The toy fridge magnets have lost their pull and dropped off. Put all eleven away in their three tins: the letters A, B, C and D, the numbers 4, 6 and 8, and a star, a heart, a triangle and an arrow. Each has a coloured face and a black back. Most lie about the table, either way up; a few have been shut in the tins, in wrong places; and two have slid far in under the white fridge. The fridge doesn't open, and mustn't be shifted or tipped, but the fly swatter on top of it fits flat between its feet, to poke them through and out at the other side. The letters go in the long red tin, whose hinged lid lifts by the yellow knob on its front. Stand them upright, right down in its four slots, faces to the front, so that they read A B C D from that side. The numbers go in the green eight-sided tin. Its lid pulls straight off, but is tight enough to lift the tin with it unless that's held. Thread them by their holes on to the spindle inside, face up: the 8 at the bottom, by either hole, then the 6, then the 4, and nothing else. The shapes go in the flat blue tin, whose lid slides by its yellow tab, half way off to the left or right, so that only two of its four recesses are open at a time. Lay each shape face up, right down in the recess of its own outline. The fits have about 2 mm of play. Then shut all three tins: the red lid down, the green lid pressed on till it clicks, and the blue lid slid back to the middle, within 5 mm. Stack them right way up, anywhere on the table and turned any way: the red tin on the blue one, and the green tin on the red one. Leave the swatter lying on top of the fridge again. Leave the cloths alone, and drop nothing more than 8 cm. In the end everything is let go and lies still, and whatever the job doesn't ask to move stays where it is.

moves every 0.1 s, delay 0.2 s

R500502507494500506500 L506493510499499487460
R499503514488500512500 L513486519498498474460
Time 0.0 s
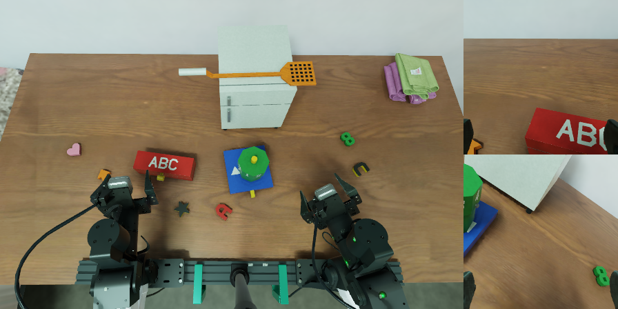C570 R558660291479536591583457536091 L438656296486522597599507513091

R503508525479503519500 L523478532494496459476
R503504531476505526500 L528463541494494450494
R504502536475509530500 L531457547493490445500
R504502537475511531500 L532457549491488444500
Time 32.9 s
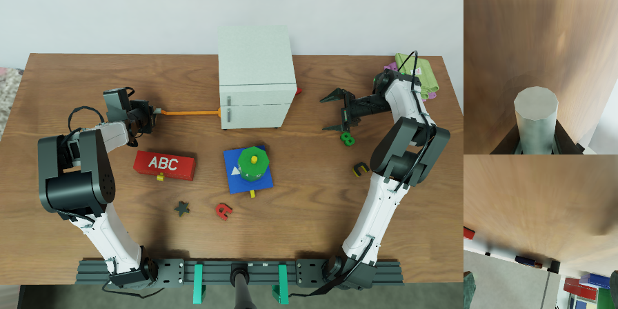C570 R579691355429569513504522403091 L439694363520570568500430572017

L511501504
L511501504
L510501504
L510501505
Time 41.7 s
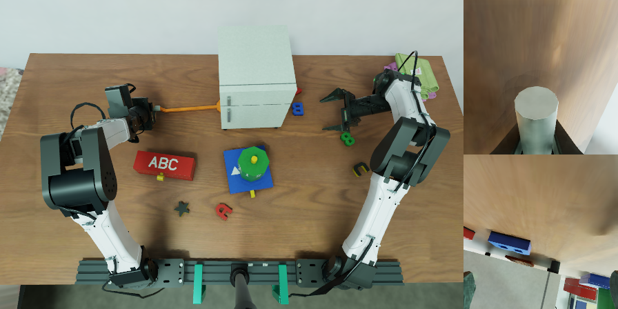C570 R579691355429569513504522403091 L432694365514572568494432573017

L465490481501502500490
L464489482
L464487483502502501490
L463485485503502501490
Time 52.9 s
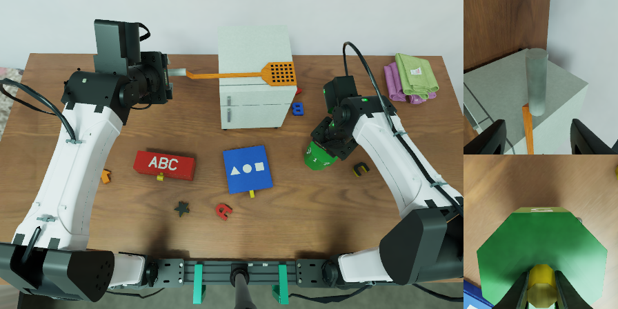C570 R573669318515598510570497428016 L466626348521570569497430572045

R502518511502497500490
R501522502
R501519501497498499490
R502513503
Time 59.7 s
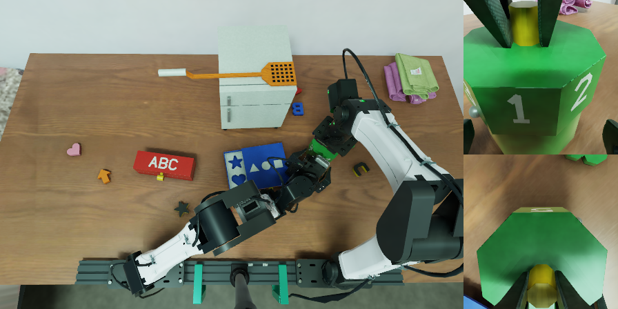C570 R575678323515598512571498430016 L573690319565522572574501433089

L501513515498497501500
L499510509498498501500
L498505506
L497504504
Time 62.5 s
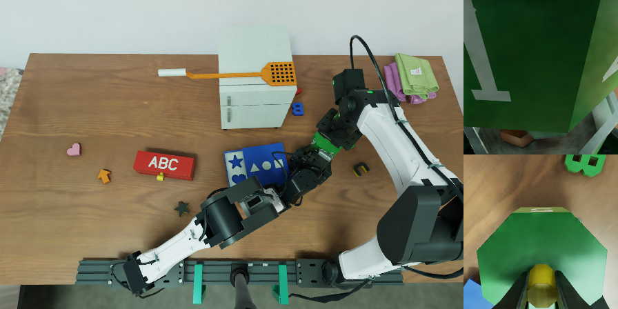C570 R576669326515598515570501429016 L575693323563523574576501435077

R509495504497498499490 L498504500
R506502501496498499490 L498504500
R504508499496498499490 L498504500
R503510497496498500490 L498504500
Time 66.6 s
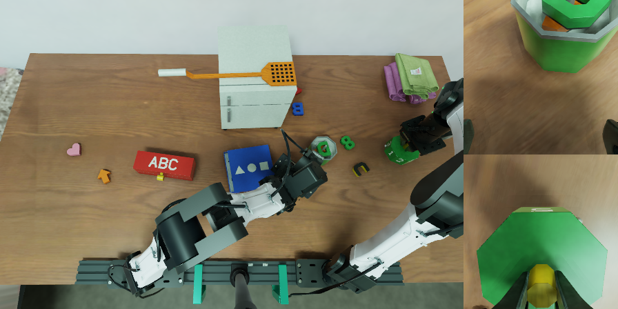C570 R639683323519598502527496404016 L557691310543571556578503437090

R498523504 L518456498506502491500
R497521502 L515460500506502492500
R497517502 L510470502505501494500
R497511503 L503485502503500497500
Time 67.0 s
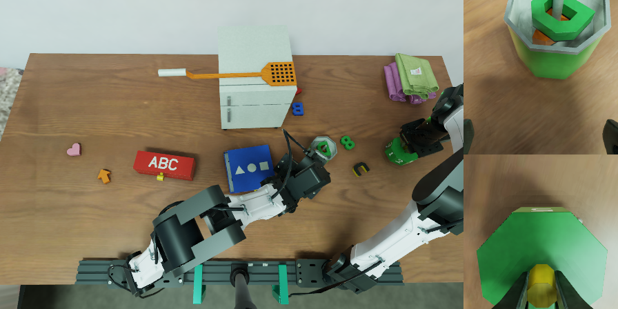C570 R640688323520598503527497404016 L561683310548566558577500436090

R498508504 L500497501
R498506504 L498502500
R498506504 L498502500
R498506504 L498502500
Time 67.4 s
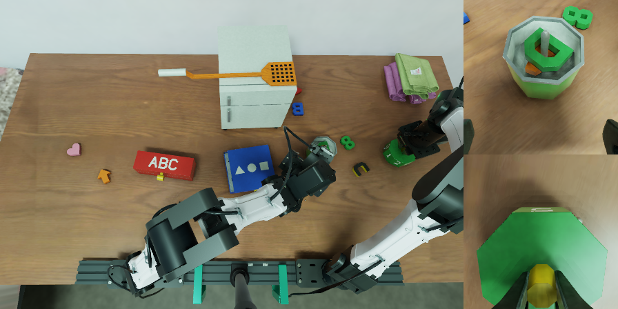C570 R640689323520598503527497404016 L562680310550564559577499436090

R498506504 L498502500
R498505504 L499502500
R498502503 L499503500
R498502503 L499502500
R498501503 L499503500
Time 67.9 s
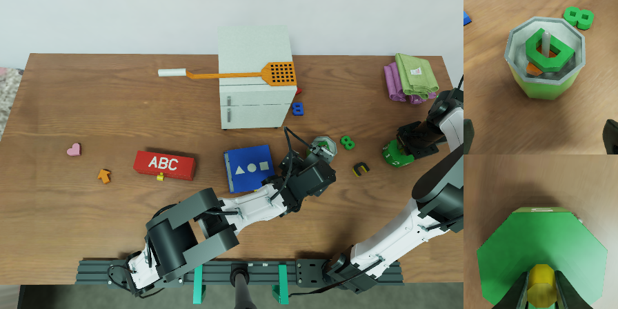C570 R640690323520598502525497403016 L562680310549564559577500436090

R498501502 L499503499
R498501502 L499503499
R498501502 L499503499
R498501502 L499503499
R498501501 L499503499
R499501501 L499503500
L499503500
L499502500
L499503500
L499502500
L499502500
L499502500
L499502500
L499502500
L499502500
R499501500500499500526 L482501499498498501460
R499501500500499500526 L464499498496495502460
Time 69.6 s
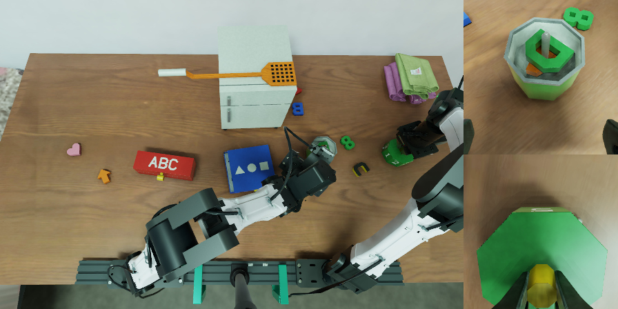C570 R640690324519598503525498403016 L562680310550564559577500436090

R500498501501499500517 L442492496494491501469
R500496501 L431480499493488499487
R500489501 L425476500493487498494
R501482501 L425480499492487498500
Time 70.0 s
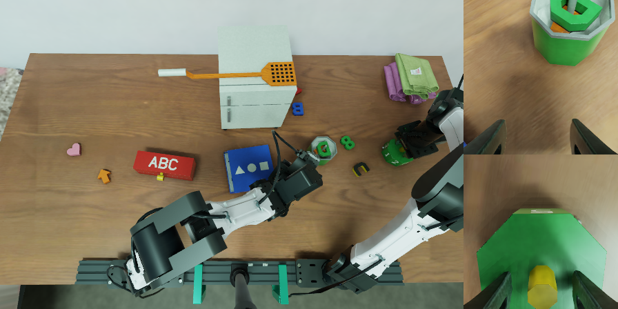C570 R640690324520598503525498403041 L545682307541570558580502440039

R502470501 L425485496492488499500
R505459501502500497500 L426488494491489499500
R506459502503501497500 L427488494491489499500
R506461502503501496500 L428488494491490499500
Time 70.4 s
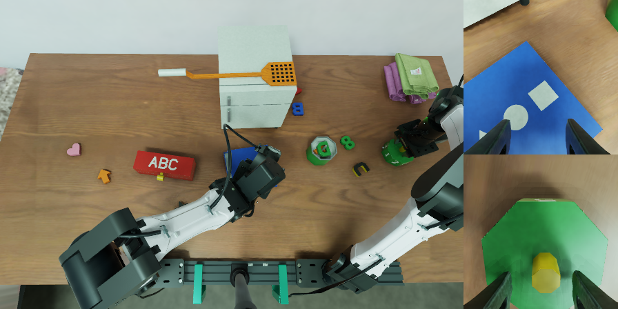C570 R638687324516599501526497404041 L518677306530576558588501452038

R507467502504501496500 L428488493492491500500
R507472501504501496500 L429489493492492500500
R506475501504501496500 L430490493493493501500
R506476501504501496500 L431491493493494501500
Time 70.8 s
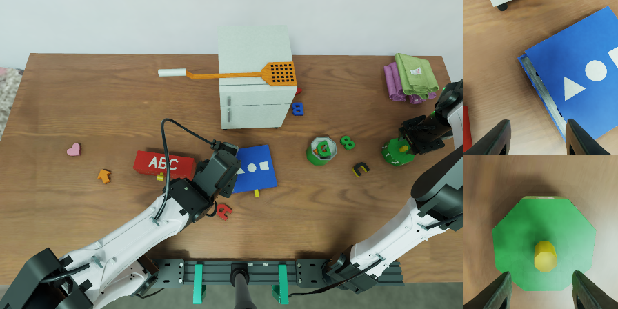C570 R638684324515599501527497404041 L490672304519582554594500466038

R507476501504501495500 L431491492493496501500
R507476501504501495500 L431491492493497501500
R506478500504501496500 L439495493494497501500
R506480500503501496500 L448498495495498500500
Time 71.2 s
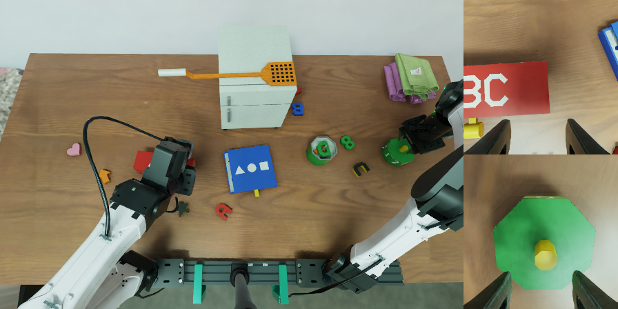C570 R639682325516599502527498404041 L459670301507588547598502483038

R505488499502501497500 L471504499497500499500
R504496498 L489508502500501498500
R502502496 L501507502500502497500
R502503496 L503508498498501497500
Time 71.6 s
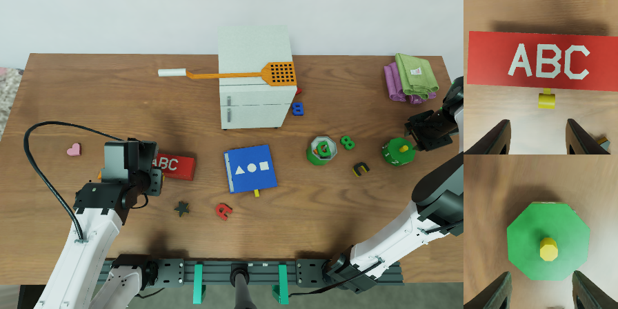C570 R639677326519598505526500404041 L448670301503589546599503487038

R501503496 L502505498498501497500
R500503497 L502504499499501497500
R499503498 L502503499
R499503498 L502503499
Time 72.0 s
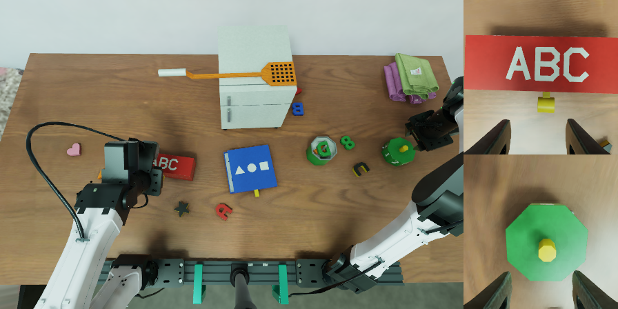C570 R640677325519598505526499404041 L448672300504589545599502486038

R499503498 L502502499
R499503498 L502502500
R499503498
R499503498
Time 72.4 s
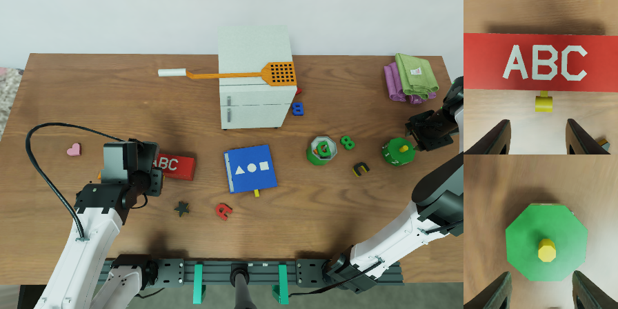C570 R640677325519598505526499404041 L449672300506589544599500485038

R499502498
hold
hold
hold
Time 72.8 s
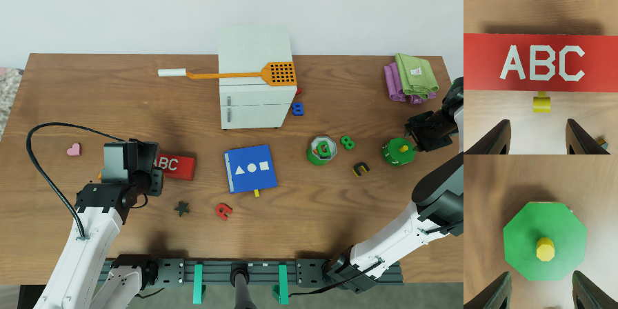C570 R639678325519598504526499404041 L449672300507589544599500485038

hold
L501509501499500500500
L502519503
L502526501
L501527498
L500525498
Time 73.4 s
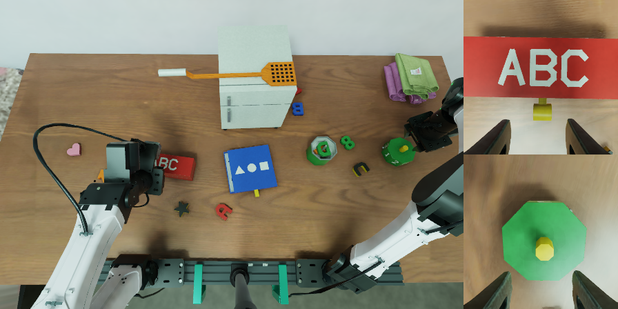C570 R639678325519598504526499404041 L449677302507589545599500485038

L500523498
L500519499
L501514500
L501508500
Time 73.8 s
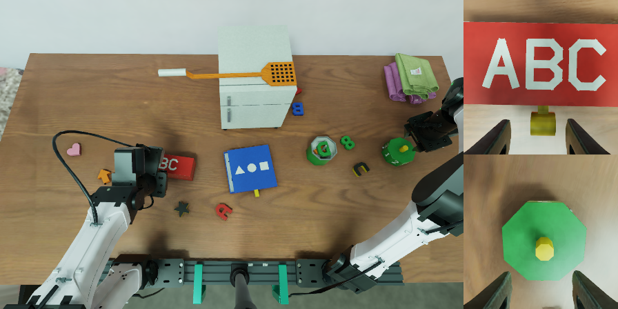C570 R639678325519598504526499404041 L449685302507590544599500485038

L501503500
hold
hold
hold
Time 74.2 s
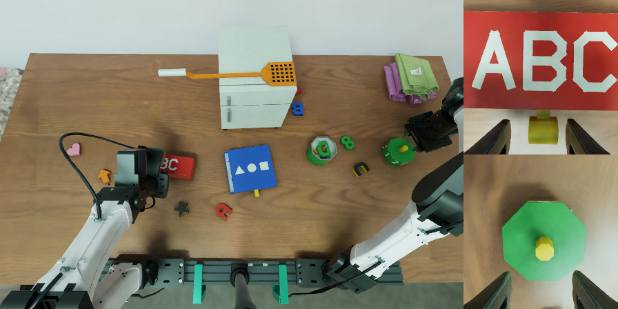C570 R639678325519598504526499404041 L449687302507590543599500485038

L500500501501500500471
L500500500501499500471
L500500499500499501486
L499500499500499501493
L499500499500499501493
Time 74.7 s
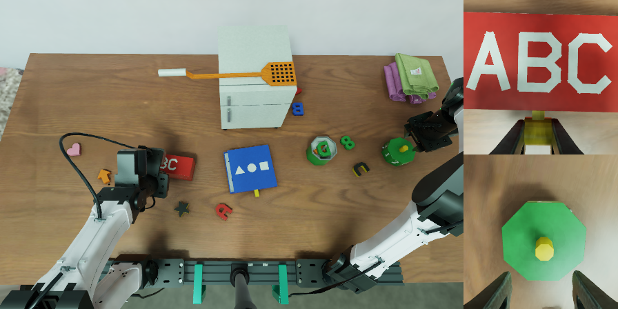C570 R639678325519598504526499404041 L449687302508589544599499485017

L499500499500499501493
L500498501
L500496503502500501490
L500491503
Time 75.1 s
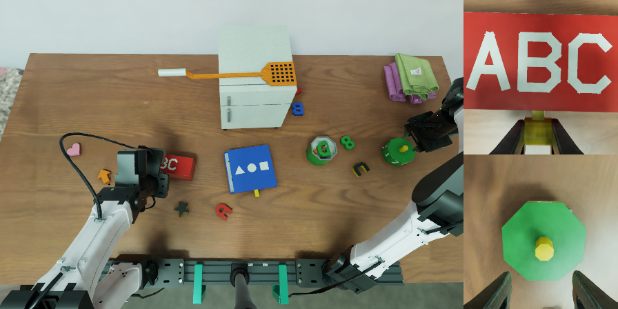C570 R639678325519598504526499404041 L450687302507590544599499485017

L500486504
L501481506501500501490
L501475512
L502469521503500500490
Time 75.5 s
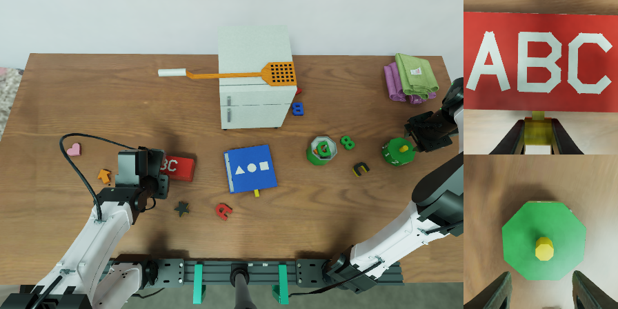C570 R639678325519598504526499404041 L450687300507591541599499486017

L502466525504501500490
L503469529504501500490
L503472530504500500490
L503476531504500500490
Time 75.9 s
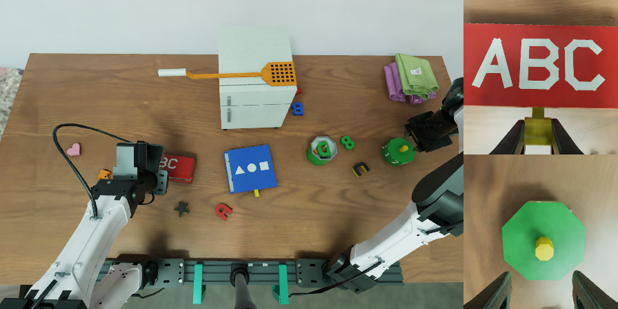C570 R639678325519598504526499404041 L450680304506592540599499486017

L503477532503500500490
L504481533
L504484533
L504488533
